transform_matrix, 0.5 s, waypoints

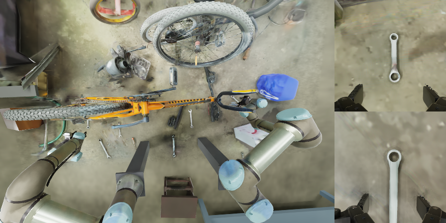R 410 -693 14, 0 0 -100, -70 71 0, 73. L 215 883 100, 24 -3 -97, -12 -99 0, 88. Camera 517 76 1243, -13 -2 -99, -6 -100 3
right matrix: -0.711 -0.704 0.000 0.410 -0.704 0.711 -0.002 -0.693 0.001 -0.001 -1.000 0.014; gripper: 0.073
left matrix: 0.963 -0.121 0.242 0.215 -0.118 -0.993 -0.028 0.883 0.243 -0.001 -0.970 0.100; gripper: 0.088

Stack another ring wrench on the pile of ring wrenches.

right matrix: -0.712 -0.703 0.001 0.410 -0.703 0.712 -0.003 -0.693 0.002 -0.003 -1.000 0.014; gripper: 0.000
left matrix: 0.964 -0.119 0.239 0.216 -0.115 -0.993 -0.029 0.883 0.241 0.000 -0.971 0.100
